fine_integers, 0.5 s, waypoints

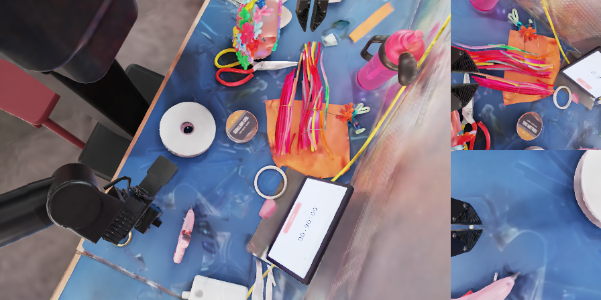R 129 -257 39, 0 1 -100, 98 -20 0, 5. L 294 291 185, 24 -51 -82, -90 -43 0, 14. Camera 296 -177 875, -8 16 -98, 91 42 0
12944,-25703,3889,-24232,-19804,-126,489,29383,29148,18456,23066,-14587,7186,1406

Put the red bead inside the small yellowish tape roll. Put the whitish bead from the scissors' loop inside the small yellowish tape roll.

9778,-31293,3952,-24363,-19698,-25,240,29382,29152,18455,23070,-14575,7191,1505
